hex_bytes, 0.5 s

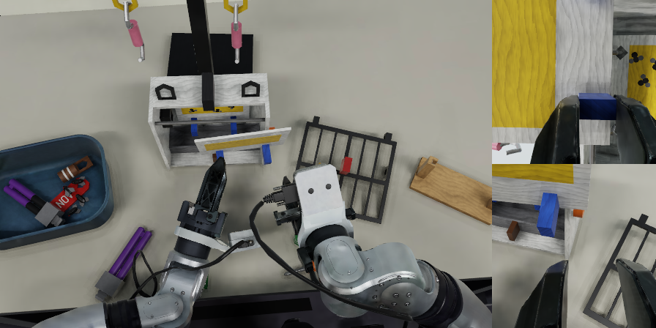R 71 552 226, -20 47 86, 96 -6 26, 26. L -37 573 256, 30 -26 92, -2 96 28, 18. Camera 709, 0 91 41, 100 0 0

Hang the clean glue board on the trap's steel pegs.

8097E88127F07F6812ACC57F786716709765715FFF
